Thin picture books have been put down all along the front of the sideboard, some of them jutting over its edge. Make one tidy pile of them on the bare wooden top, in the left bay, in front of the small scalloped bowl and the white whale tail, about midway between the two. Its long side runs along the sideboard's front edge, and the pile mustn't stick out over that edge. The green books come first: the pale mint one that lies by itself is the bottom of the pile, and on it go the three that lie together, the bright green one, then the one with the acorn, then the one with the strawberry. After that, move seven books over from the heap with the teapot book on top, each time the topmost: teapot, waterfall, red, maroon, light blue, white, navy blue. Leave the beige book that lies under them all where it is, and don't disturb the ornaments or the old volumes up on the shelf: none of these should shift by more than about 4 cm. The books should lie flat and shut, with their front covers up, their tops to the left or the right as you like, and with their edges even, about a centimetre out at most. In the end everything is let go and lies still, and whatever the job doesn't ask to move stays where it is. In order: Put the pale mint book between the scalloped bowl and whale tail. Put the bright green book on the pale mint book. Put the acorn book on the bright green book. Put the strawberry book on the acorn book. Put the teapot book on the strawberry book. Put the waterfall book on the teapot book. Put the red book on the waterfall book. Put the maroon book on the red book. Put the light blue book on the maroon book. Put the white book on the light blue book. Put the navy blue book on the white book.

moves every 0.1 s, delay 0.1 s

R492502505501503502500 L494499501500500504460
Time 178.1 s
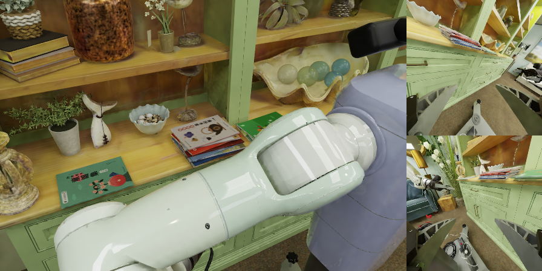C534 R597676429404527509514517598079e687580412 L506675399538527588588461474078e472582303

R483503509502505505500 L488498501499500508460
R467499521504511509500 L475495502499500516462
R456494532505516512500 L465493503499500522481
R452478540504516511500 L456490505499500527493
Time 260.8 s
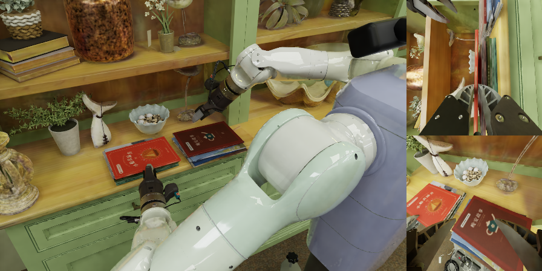C534 R499640482443578527558515580079e618579451 L457659440479500598499600500004e482607307

L500507500
L500507500
L500508500
L504507491499500499520
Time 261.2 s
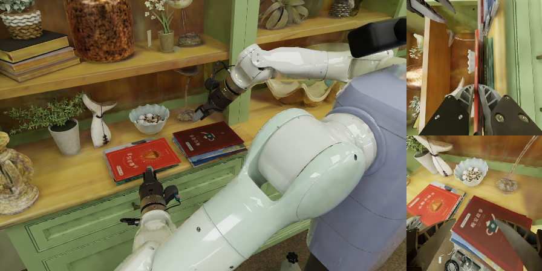C534 R499640482443578527558515580079e618579451 L457661440479499598499600501004e483608308

L507505482499500499520
L507505478499500500514
L505504480
L503504488
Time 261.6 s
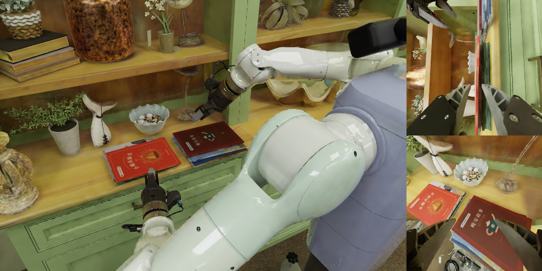C534 R499640482443578527558515580079e618579451 L459661434479499598499600501022e483607305

L501504495
L495502506499499499479
L491502514499499499479
L488500520500499500491
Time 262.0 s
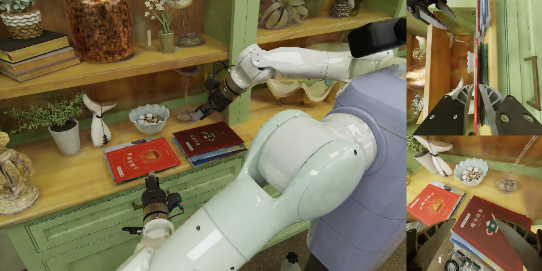C534 R499640482443578527558515580079e618579451 L459662434479500598500600500005e483606305

L487499521
L490499516
L493500511
L497502502
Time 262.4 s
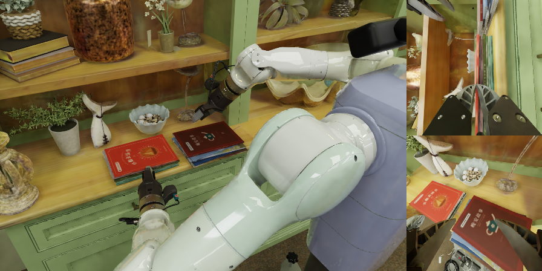C534 R499640482443578527558515580079e618579451 L456661441479499598499600500000e483609308

L500502495
L507496482499500499526
L512491473499500499526
L510490475499500500518
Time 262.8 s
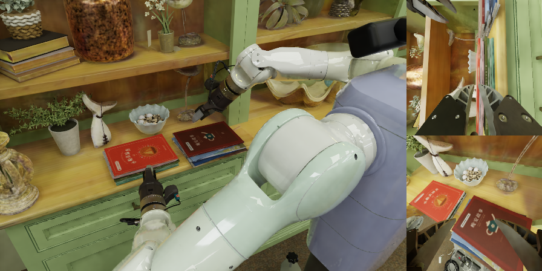C534 R499640482443578527558515580079e618579451 L458659438479499598500600501016e482607307

L507492481
L502496490
L500500495
L498502498
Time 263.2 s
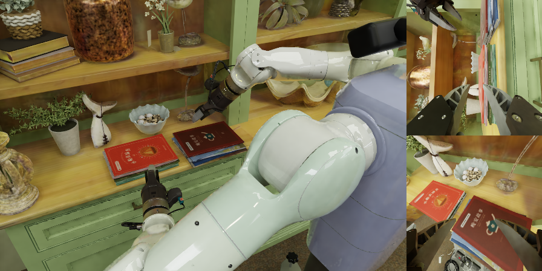C534 R499640482443578527558515580079e618579451 L460656432479500598500600500026e481601302

L498502499
L498502499
L498502499
L499502499
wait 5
L509501502
L518501504
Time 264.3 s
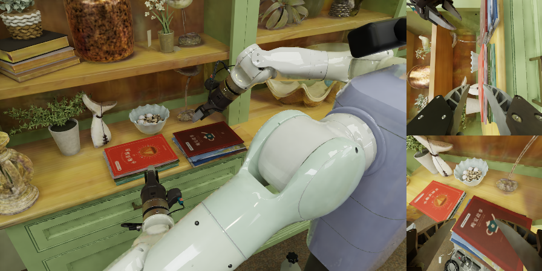C534 R499640482443578527558515580079e618579451 L460656431478500598499600500026e481601301

L542501512501500499500
L557502518501499499500
L572503526501499498500
L576502530501498498500
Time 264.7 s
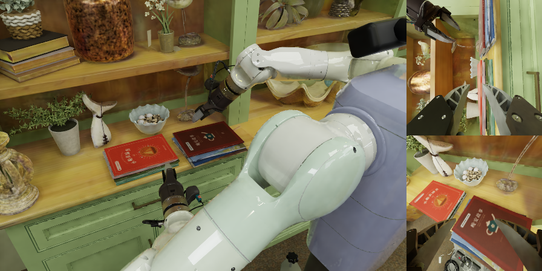C534 R499640482443578527558515580079e618579451 L475658436476500597498600499026e485607303

L578500534502498498500
L578499536502498498500e528539534
L571499534501499497500e528534537
L566499533501500498500
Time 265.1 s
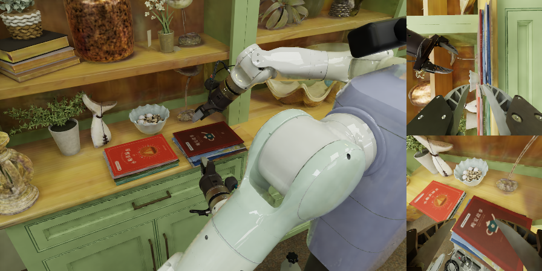C534 R499640482443578527558515580079e618579451 L503660448471501596498600499026e495622313

L546499524
L534498517
L515498509
L506498504
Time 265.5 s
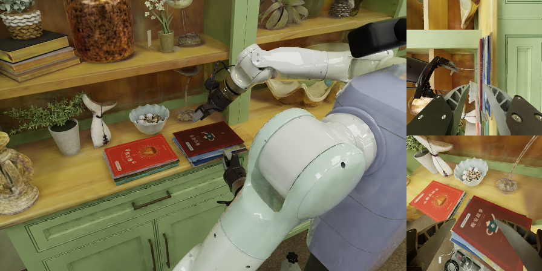C534 R499640482443578527558515580079e618579451 L519660456471500596500600499026e503629322

hold
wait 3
R496503508 L499501502
R493507516499499500500 L498503503
R488517531499499499500 L495505508
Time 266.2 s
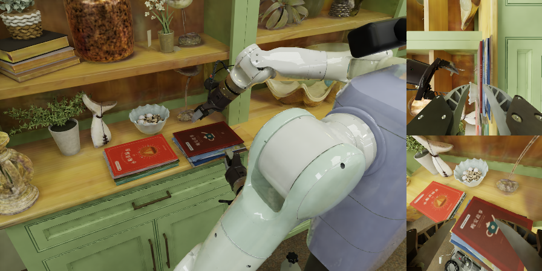C534 R498640484443578526558515580079e616579451 L520660457471500596499600500026e503630323

R484524542 L492506511
R484533543500501498500 L491504514e509505506
R486539540499501497500 L492503516e509505507
R491541526 L494502512
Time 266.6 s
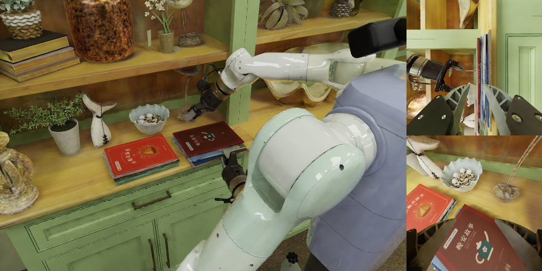C534 R491650499443578525557516581079e604581448 L518662461472500596499600500026e505631325

R498540517 L496501509
R500529506 L498499505
R502519500 L499499502
R502508494
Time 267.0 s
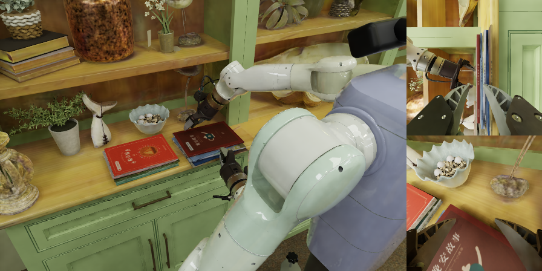C534 R490663505445579525558515580079e594584443 L516663464471500596499600500026e506632327

R504504489
R506501483 Le506503497
R507500480 Le507503496
R507501478
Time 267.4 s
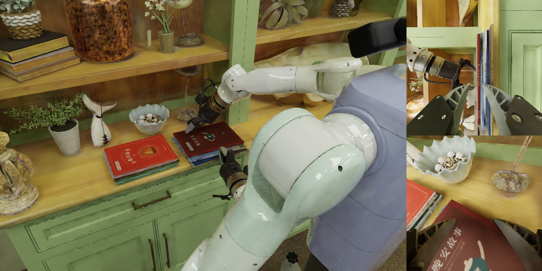C534 R492664501445579526558514580079e599585445 L516663464471500596499600500026e507632327

R507502477
R507503480
R506503482
R504502488
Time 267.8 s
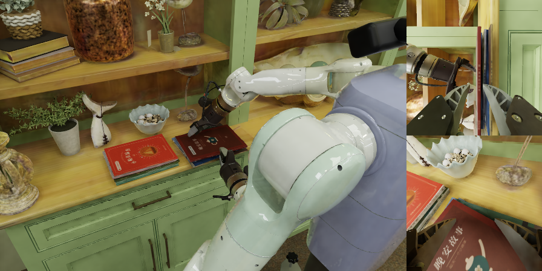C534 R494663494444579526558514580079e606586447 L516663464471500596500600500026e508632327

R501501493 L500501500
R500487497 L500501500500500500475
R499473499 L499502500500500500475
R500457495 L499499500500500500488e505502497
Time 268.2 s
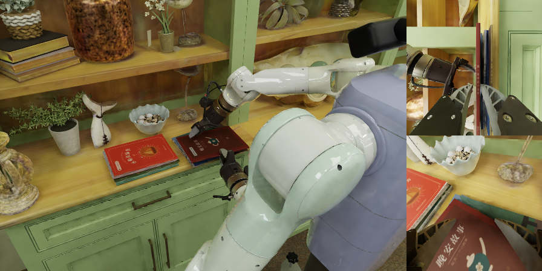C534 R495661492445580525558515580079e609585448 L516663464471500596500600500010e508633326

R504450490 L499496500500500500495e504502497
R509458476e522482507 L499493500500499499495
R513468466e525486506 L500490500501500500495
R510485474 L500490501
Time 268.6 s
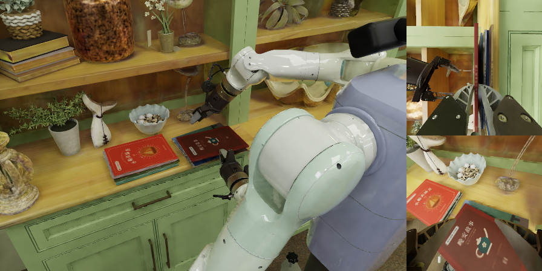C534 R498644486445580525558515580079e614579450 L516662464471501596501600499007e509633325

R504494487 L499493500
R501497498 L499495501
R500498500 L499495501
L500496501
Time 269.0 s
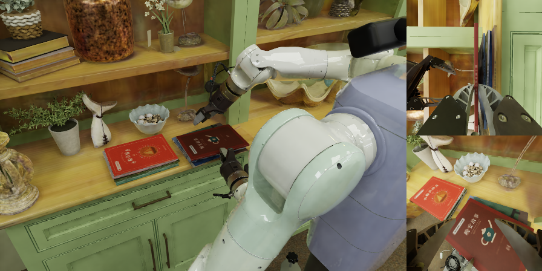C534 R500641480445580525558515580079e618578451 L516661464471501596500600499007e508633325

L500496501
L500496501
L500496500
L500497500
hold
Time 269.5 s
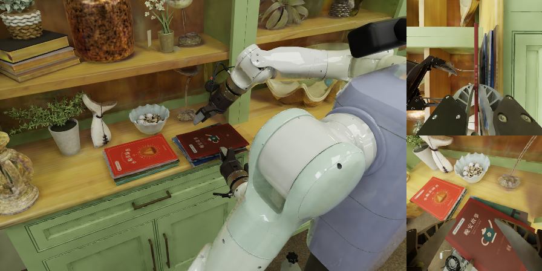C534 R500641481445580525558515580079e618578451 L516660464471500596500600500007e508632325

hold
hold
L495493498
L490486496
L470480489
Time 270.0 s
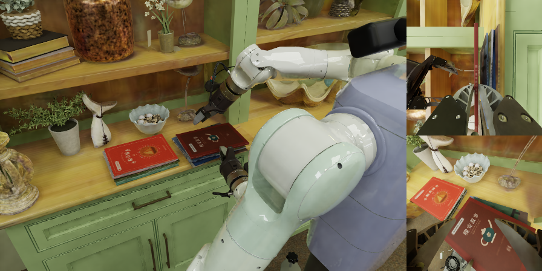C534 R500641481445580525558515580079e618578451 L516658464472500596500600500007e506631324

L453479483500499500495
L436486476499497501495
L431494473499497501495
L427501470499496501495
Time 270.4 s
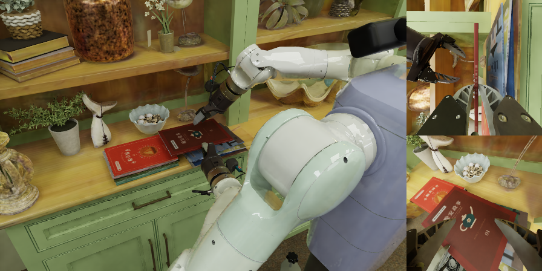C534 R500641481445580525558515580079e618578451 L497651457470500596501600500007e497624316

L426505469500496501495
L429509469499496501495
L429513468498495501495e482475486
L445513474499496501495e486482492
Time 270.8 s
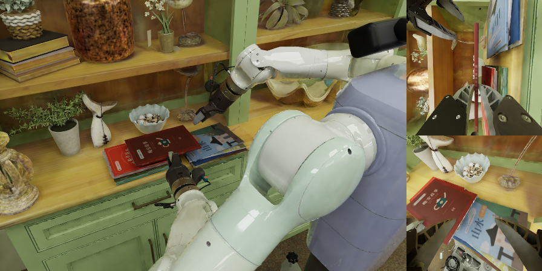C534 R500641481445580525558515580079e618578451 L470653446466499594501600501007e490616307

L458512480499497501495
L479513490
L490514495
L498511499
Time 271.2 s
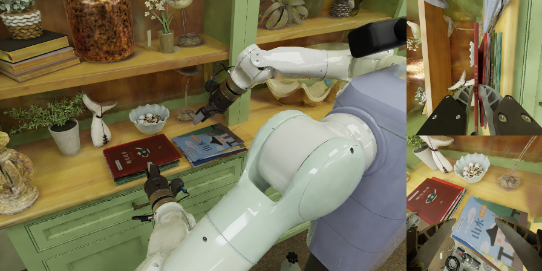C534 R500641481445580525558515580079e618578451 L456657439463500593500600500007e487611305

L500507500
L500506500
L500508500
L503507492499500500517
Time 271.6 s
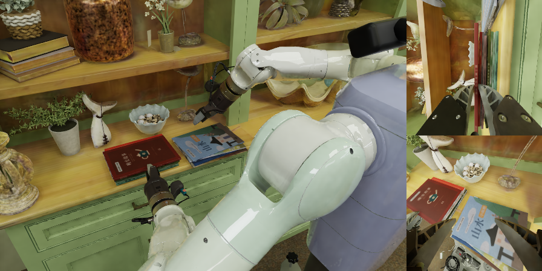C534 R500641481445580525558515580079e618578451 L456659439463499593499600501007e488613305

L506506485499500500517
L507506482499500499513
L505505484
L501504490
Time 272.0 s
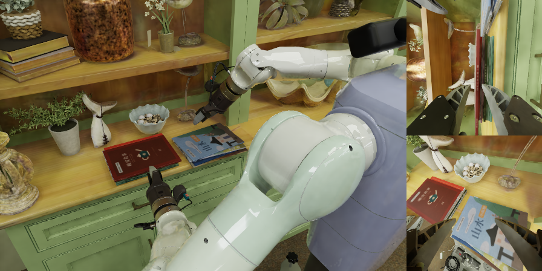C534 R500641481445580525558515580079e618578451 L459660435464499593499600501022e488612303

L499503495
L495502504499500500478
L492503512499500500478
L489502517499499499490
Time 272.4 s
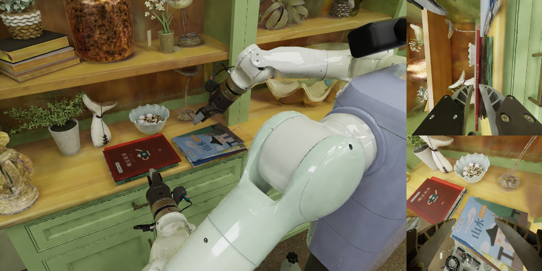C534 R500641481445580525558515580079e618578451 L458660435464499593499600501005e488611303

L490502518
L492501513
L494502508
L499504500
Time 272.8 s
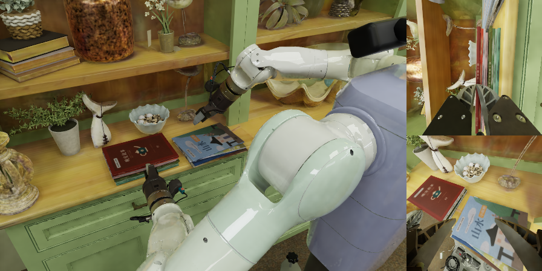C534 R500641481445580525558515580079e618578451 L455659441463499593500600501000e487613306

L502504495
L509499482499500500526
L513493472499500500526
L511492474499500499519
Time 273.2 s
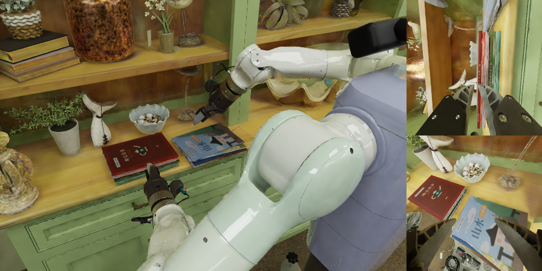C534 R500641481445580525558515580079e618578451 L457657437463498593499600501015e487611305

L507493481
L503497490e494488495
L501502495e495493499
L500504499
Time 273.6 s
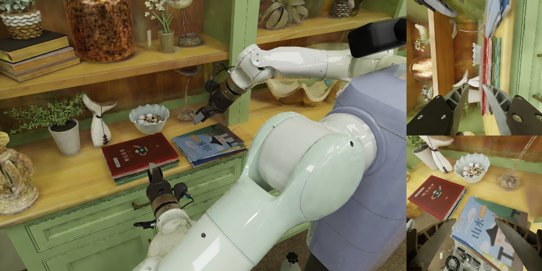C534 R500641481445580525558515580079e618578451 L460654431463499593500600501026e485606299

L499503499
L499504499
L499504499
L499503499
